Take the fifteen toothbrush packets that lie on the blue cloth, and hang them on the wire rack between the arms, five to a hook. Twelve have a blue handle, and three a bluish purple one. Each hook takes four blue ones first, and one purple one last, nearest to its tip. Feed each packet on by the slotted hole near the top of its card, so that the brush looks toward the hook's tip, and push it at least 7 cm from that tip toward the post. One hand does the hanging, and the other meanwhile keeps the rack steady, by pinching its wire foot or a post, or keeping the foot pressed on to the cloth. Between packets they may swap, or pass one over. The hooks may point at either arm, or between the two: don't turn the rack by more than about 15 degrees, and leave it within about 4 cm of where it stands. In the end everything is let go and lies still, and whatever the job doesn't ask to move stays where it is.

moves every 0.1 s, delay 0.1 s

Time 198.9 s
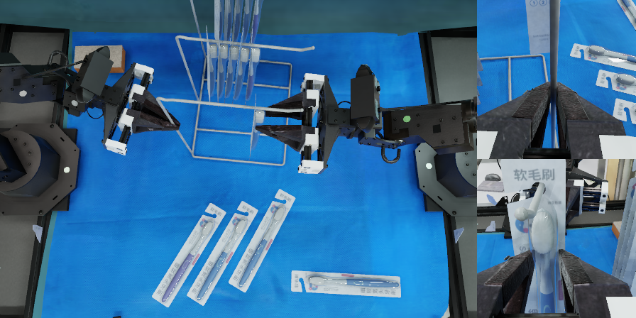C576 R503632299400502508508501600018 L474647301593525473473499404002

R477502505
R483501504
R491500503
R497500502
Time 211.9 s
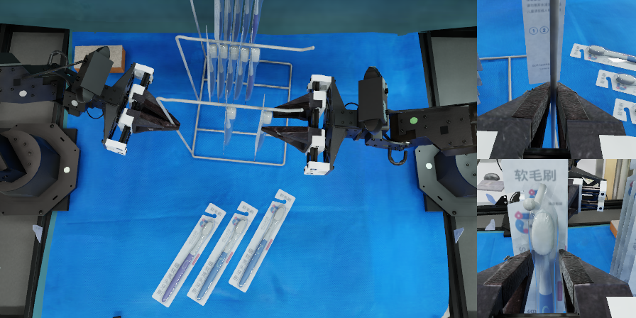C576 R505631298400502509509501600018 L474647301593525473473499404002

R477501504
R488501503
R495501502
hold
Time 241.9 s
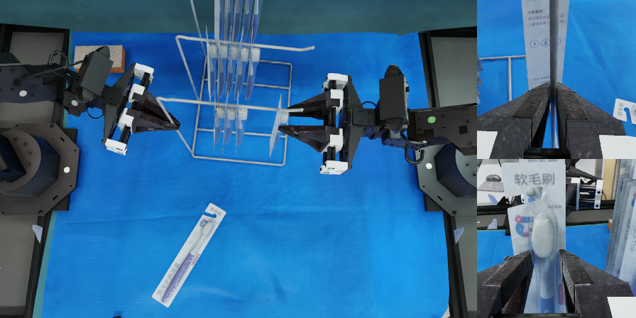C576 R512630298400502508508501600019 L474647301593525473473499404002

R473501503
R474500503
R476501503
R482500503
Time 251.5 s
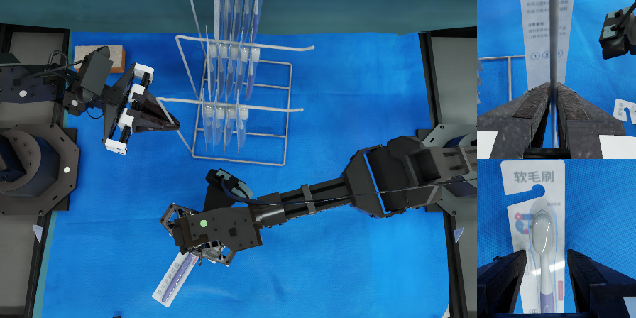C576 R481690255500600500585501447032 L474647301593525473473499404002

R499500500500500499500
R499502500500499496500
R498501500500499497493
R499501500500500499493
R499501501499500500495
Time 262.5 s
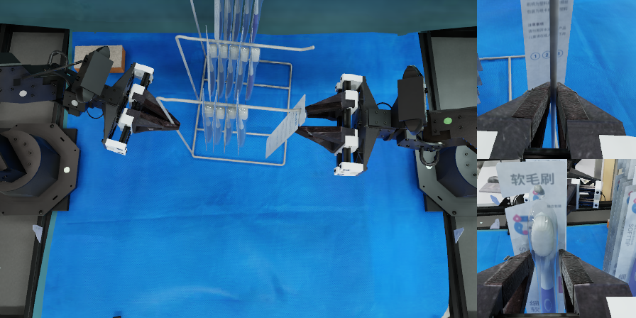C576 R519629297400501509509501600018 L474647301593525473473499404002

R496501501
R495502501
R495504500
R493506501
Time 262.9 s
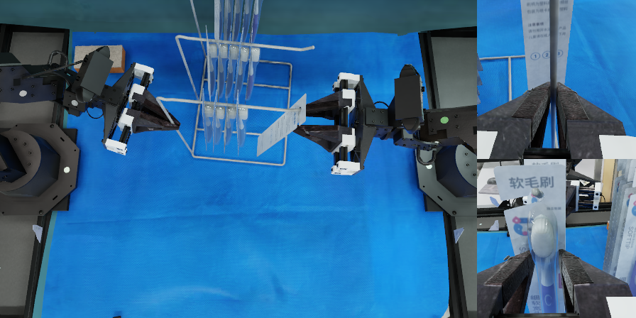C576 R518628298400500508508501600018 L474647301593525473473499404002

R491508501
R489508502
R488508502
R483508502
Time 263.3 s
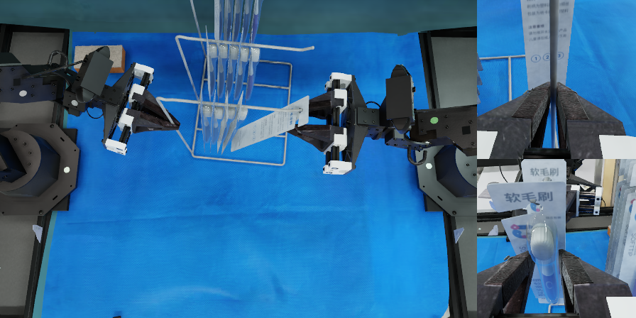C576 R514631298400501509509501600018 L474647301593525473473499404002

R478501501
R474498501
R472498502
R472496501
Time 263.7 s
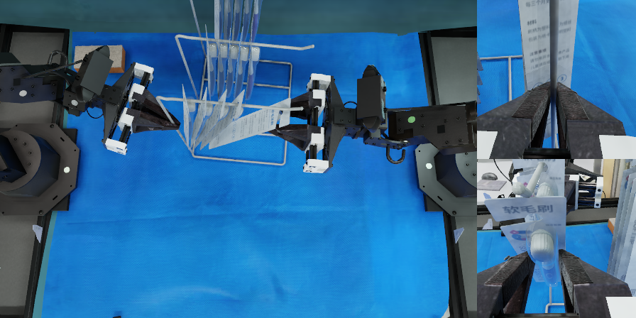C576 R506633300400502509509501600018 L474647301593525474473498404002

R474496502
R480495500
R484495500
R491494499
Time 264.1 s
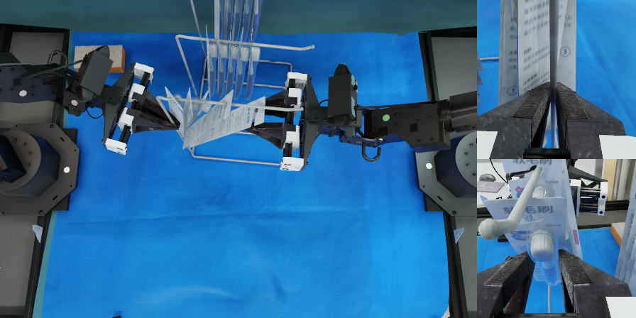C576 R498634300400503509509501600018 L474647301593525474473498404002

R496492498
R498492498
R499492498
R499491498
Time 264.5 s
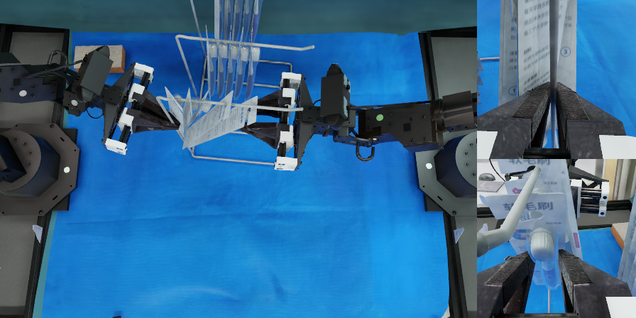C576 R497634300400502509509501600018 L474647301593525474473499404002

R500492498
R500493498
R500494499
R500494499
R500494499
R500494499
R500495499
R500496499
R500496499
R501497500
R501497500
R501497499
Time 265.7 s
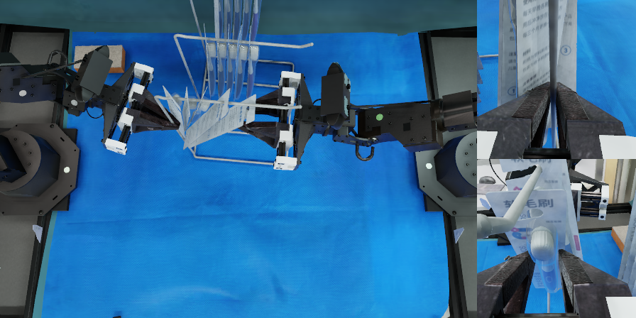C576 R497633300400502509509501600018 L474646301593525473473499404002

hold
hold
hold
R500502500
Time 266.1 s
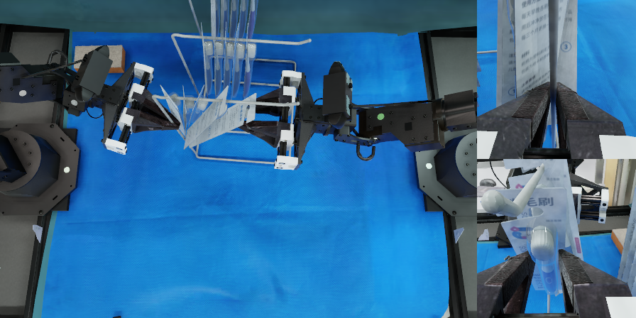C576 R497632300400501509509501600018 L474646301593525473473499404002

R500502500
R500502501
hold
R500502501
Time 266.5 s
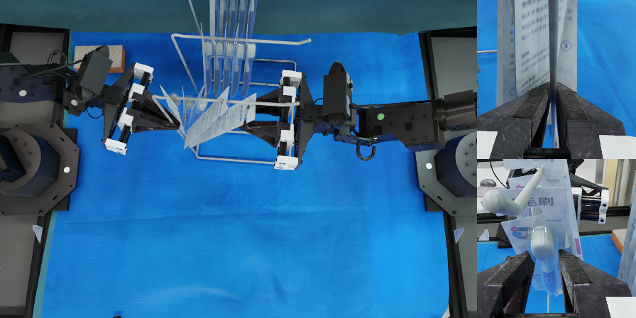C576 R497632300400501509509501600018 L474646301593525473473499404002

R500502500
hold
hold
hold
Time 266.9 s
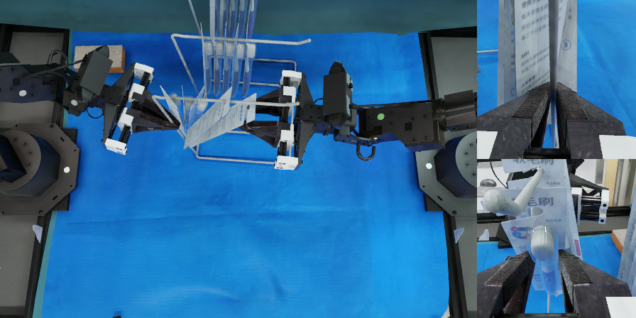C576 R497632300400501509509501600018 L474646301593525473473499404002

hold
hold
hold
hold
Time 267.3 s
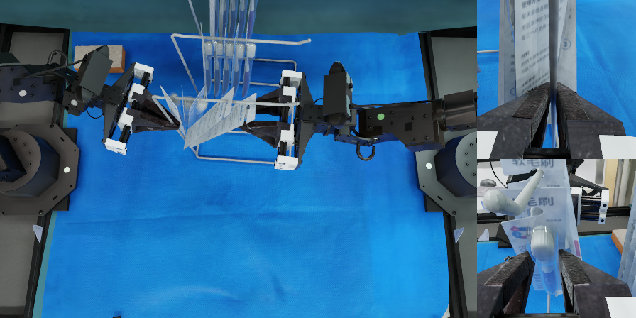C576 R497632300400501509509501600018 L474646301593525473473499404002

hold
R500503500
R500505500
R500507500
R500508500
R500511500
R501513500
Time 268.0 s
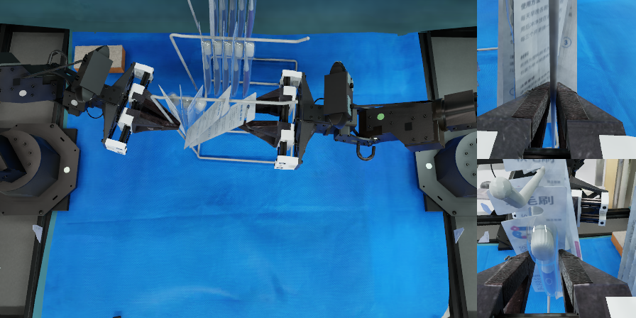C576 R497631300400499509509501600018 L474647301593525473473499404002

R502516499
R502517499
R503519500499501497490
R505521500499500496490
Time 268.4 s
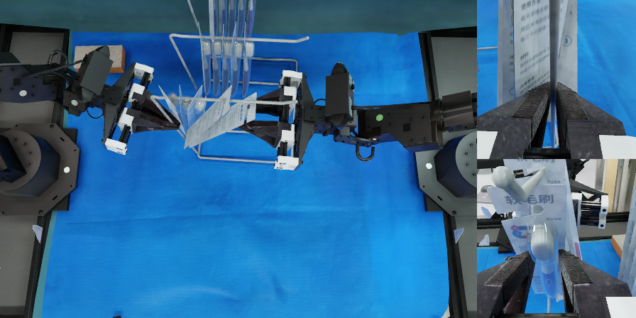C576 R497631300400497509509501600018 L474647301593525474473499404002

R507522499499500496490
R509522499500500496490
R512521499500500496490
R514520499500500495490
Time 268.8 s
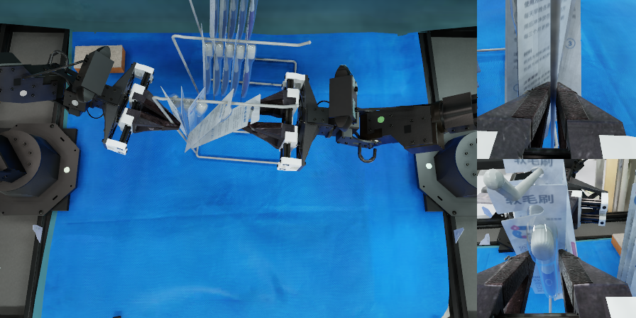C576 R499633300400497509509501600018 L474647301593526474473499404002

R516517498500500496490
R518516498499500496490
R519515498499500496490
R521515498499500496490
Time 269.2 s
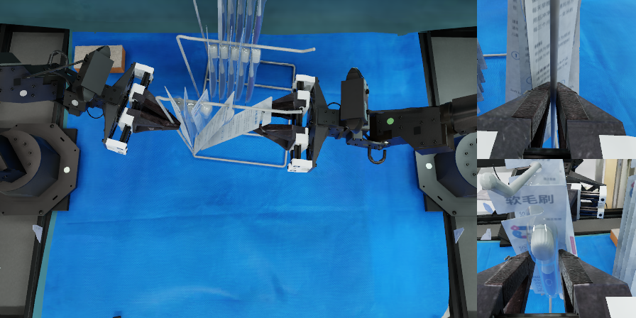C576 R504634300400497509509501600018 L474647301593525474473498404002

R522515498499500496490
R522515497500500496490
R523514497500500496490
R523515497499500496490
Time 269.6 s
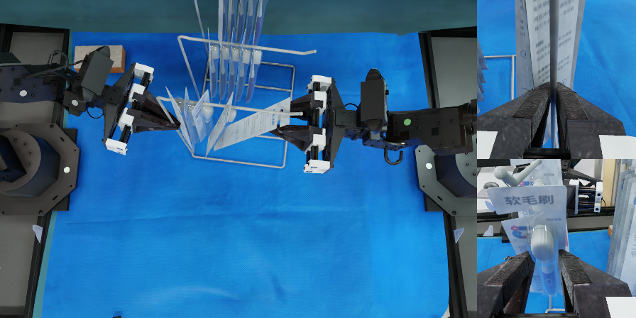C576 R511633299400496509509501600018 L474647301593525474473498404002

R525519496499500495490
R526519497500500495490
R527520496500500494490
R527521497500500494490
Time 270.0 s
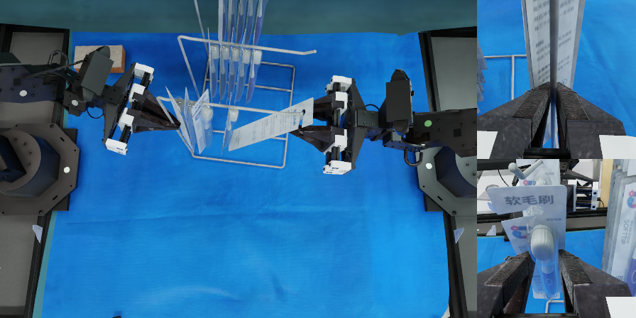C576 R519632299401495509509502600018 L474647301593525474473498404002

R526522496500500494490
R524522497500500494490
R518522497500500494490
R514522497500500494490
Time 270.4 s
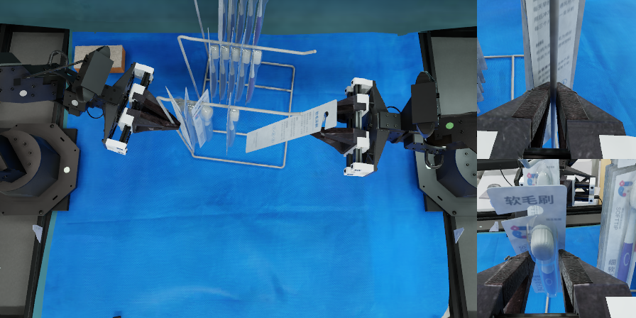C576 R527632298401495509509502600018 L474647301593525474473498404002

R508523498500500493490
R505522498500500493490
R503521499500500493490
R503522499500500493490
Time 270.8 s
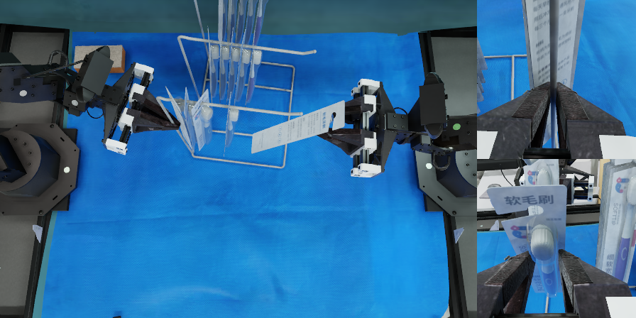C576 R528632298401495509509503600018 L474647301593525474473498404002

R502522499501500494490
R502521499501500494490
R501517499500499495490
R501510500500500497490
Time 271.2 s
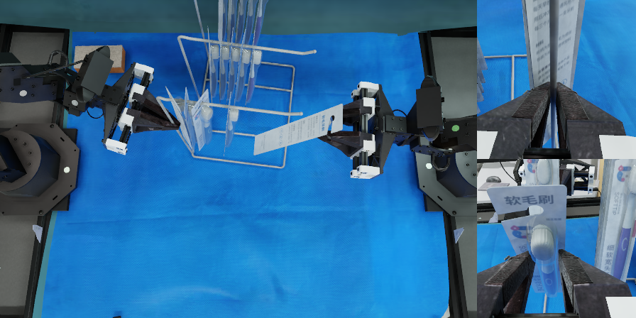C576 R529636298400499509509501600018 L474647301593525474473499404002

R501507500
R500503501
hold
hold
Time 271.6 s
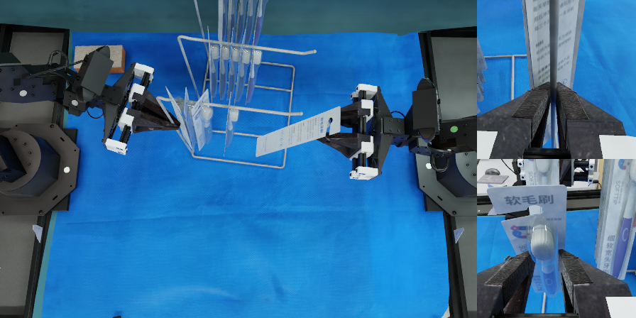C576 R529638298400501510510502600018 L474647301593525474473499404002

hold
R504502498500499497490
R507503497499499495490
R508506495497498488490
R507508494496498482490
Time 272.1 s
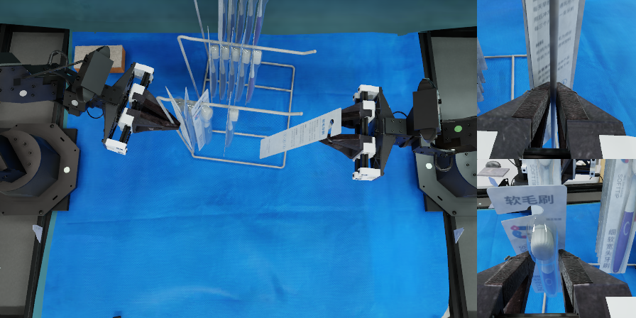C576 R531640297401508508508502600018 L474647301593525474473499404002

R508506492495497478490
R509501491495497477490
R513498491495498476490
R516495492495498475490
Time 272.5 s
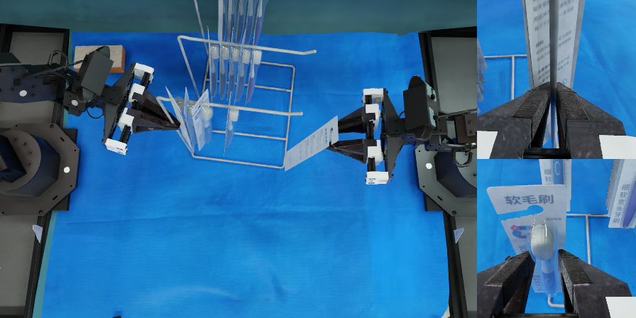C576 R535644294407538504506504600018 L474647301593525474473499404002

R516495491495498472490
R515496489496498470490
R517501489497499467490
R520505489498499465490
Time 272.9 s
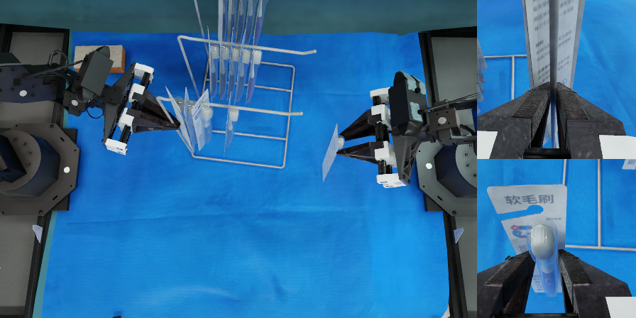C576 R542645290428570499505507600018 L474647301593525474473499404002

R521512489499499464490
R521516489499500463490
R519523489500500463490
R518528489501500464490
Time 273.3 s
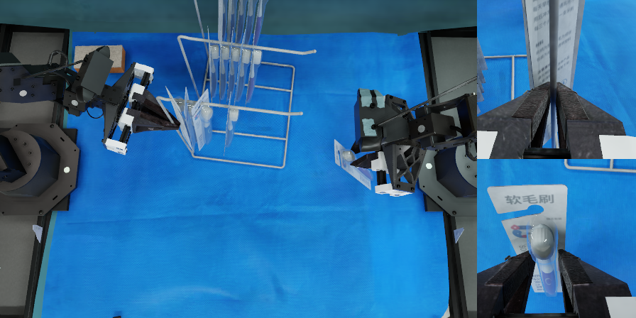C576 R551653287468595498506504600018 L474647301593525474473499404002

R514534491502500470490
R510538493502500475490
R505530496501501486490
R501520498500501494490
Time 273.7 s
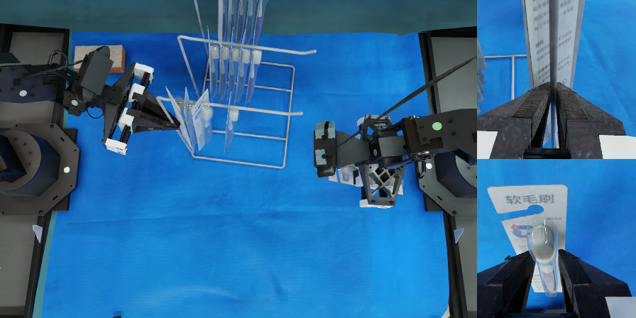C576 R556667284500600501506499600017 L474647301593525474473499404002

R500513499
R501513499
R497518500
R493522500
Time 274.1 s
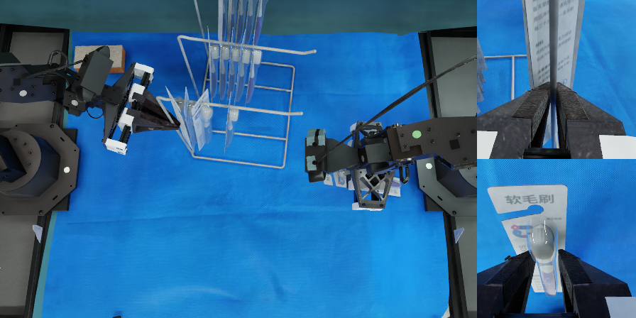C576 R555672284501600501506499600017 L474647301593525474473499404002

R491526500
R492527501
R494527502
R495527502
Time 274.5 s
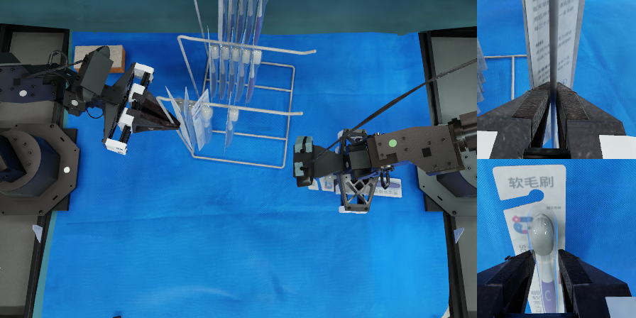C576 R552682283501600501506499600017 L474647301593525474473499404002

R497525502
R498522502
R500515502
R501509502
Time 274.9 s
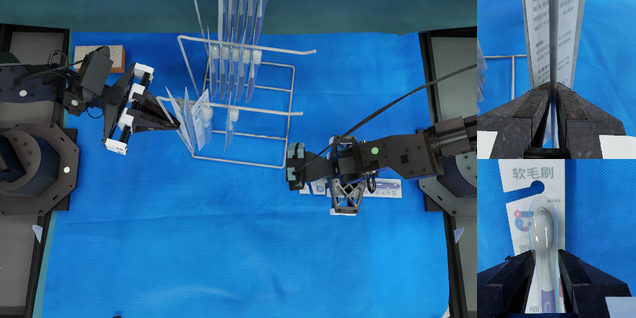C576 R551690283501600501506499600017 L474647301593525474473499404002

R501505502
R502504503
R502503503
R502503503
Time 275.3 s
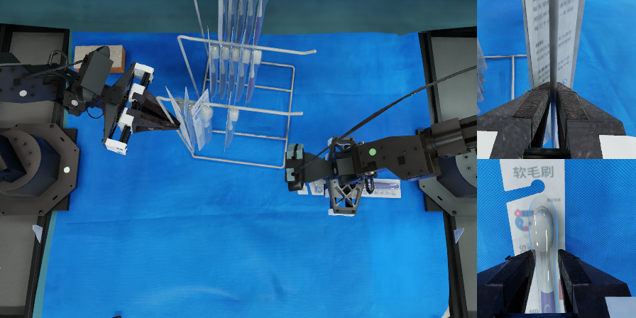C576 R550690283500600501506499600017 L474647301593525474473499404002

R502503502
R503503502
R502503503
R503503502
R503503502
R503503502
R503503503
R503503502
R503503502
R503503503
R503503503
R503495502
R502488502
R500468504499501502490
R495448504499501508490
R486439507497502521490
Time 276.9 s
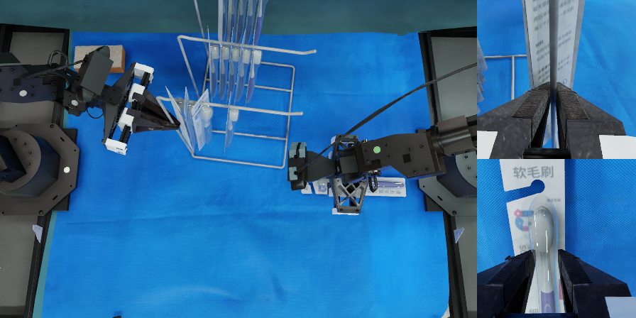C576 R552683284500600500506500600017 L474647301593525474473499404002

R482440509496502531490
R483447511497502536490
R486453512498502537490
R487456512499502537490
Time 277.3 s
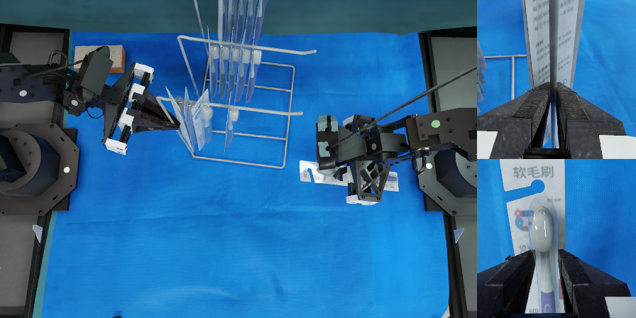C576 R545665286461592496505506600017 L474647301593525474473499404002

R486457512499502537490
R488460512500503537490
R490464513501504537490
R491464512503505537490
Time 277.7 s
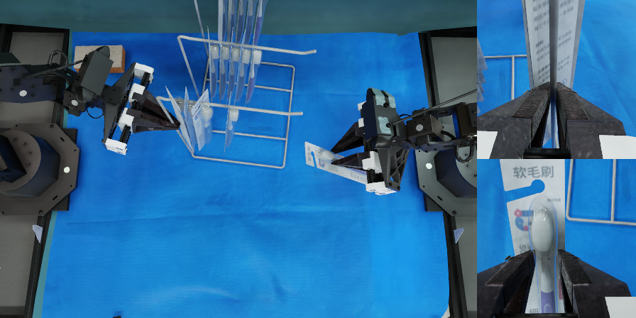C576 R540652289424565497502507600017 L474647301593525474473499404002

R491463512503506537490
R492459510505506536490
R493456509505506536490
R489457508505507532490
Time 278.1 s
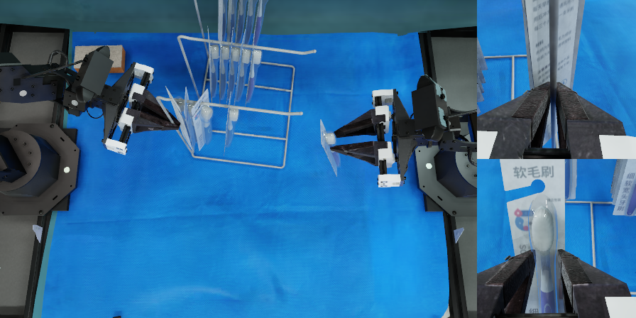C576 R537638293403526505506503600017 L474647301593525474473499404002

R485460509504507528490
R477474506503505516490
R472484505501503508490
R474488502500501504490
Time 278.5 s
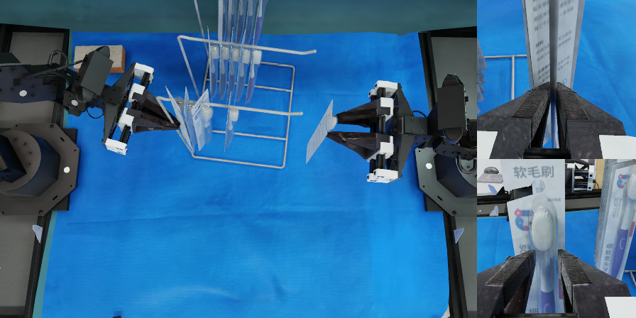C576 R530630296401503512512501599017 L474647301593525474473499404002

R480490502
R489491502
R494492503
R496491503
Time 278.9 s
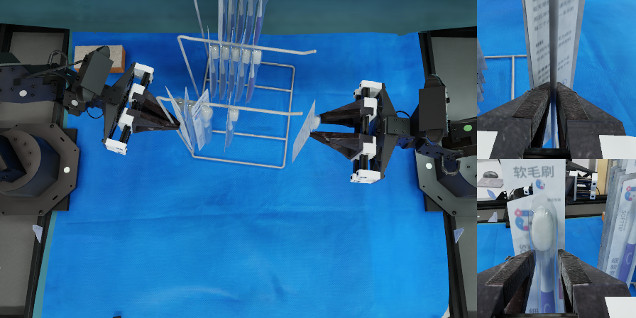C576 R526629295401502511511500599017 L474647301593525474473499404002

R496492503
R497492503
R497492503
R498495502
R499496502
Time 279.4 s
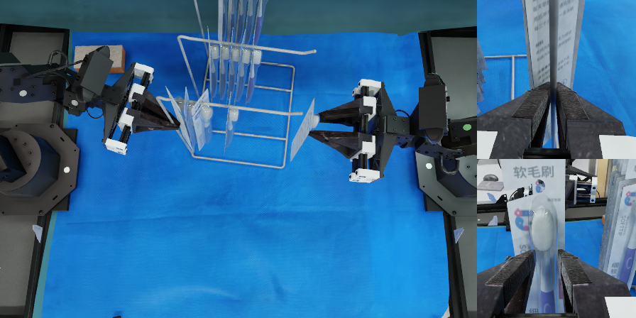C576 R525627295401501512512501599017 L474647301593525474473499404002

R500498501
R500499500
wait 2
R496501500
R493502500
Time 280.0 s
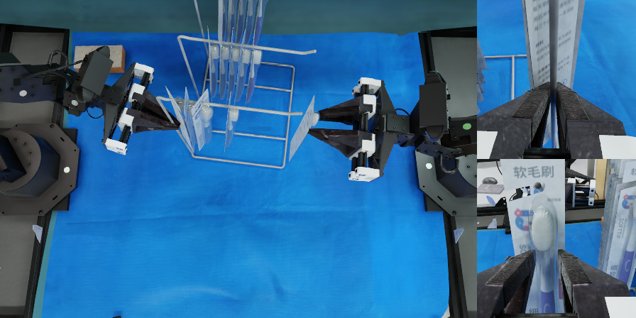C576 R525627296401500512512501599017 L474647301593525474473499404002

R491503501
R491503500
R492503501
R494504501
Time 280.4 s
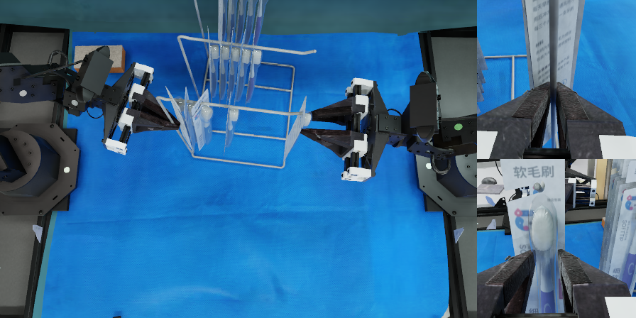C576 R522628296401501512512501599017 L474647301593525474473499404002

R496502501
hold
hold
hold
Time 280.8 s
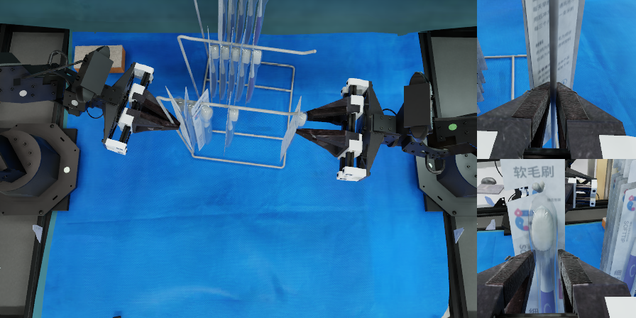C576 R521628296401501512512501599017 L474647301593525474473499404002

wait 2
R500502500
R499503500
R497504500
R496505501
R493504501
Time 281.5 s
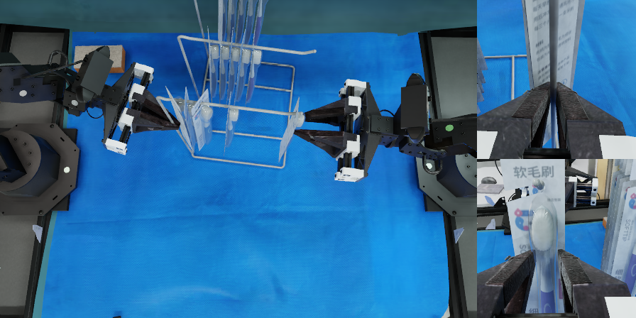C576 R520629296401500512512501599017 L474647301593525474473499404002

R491506502
R489505503
R488503503
R483501504
